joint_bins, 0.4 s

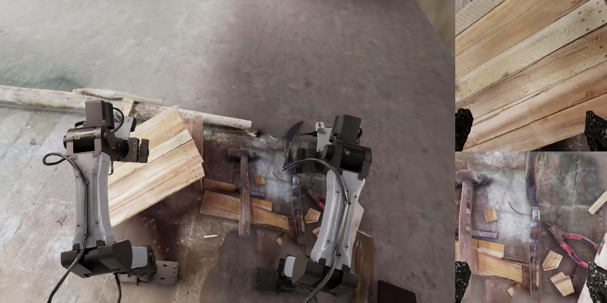R joints -13 77 99 -83 -6 -12, 278 -273 310, 48 0 -88, 0 -100 0, 94. L joints 13 78 98 -84 7 9, 280 274 305, 46 -2 -89, 2 -100 3, 94. Camera -144 -28 977, 55 2 -83, 6 -100 2

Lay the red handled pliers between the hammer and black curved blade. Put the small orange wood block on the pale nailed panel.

115 128 114 135 117 103 175 93 133 127 129 117 118 184
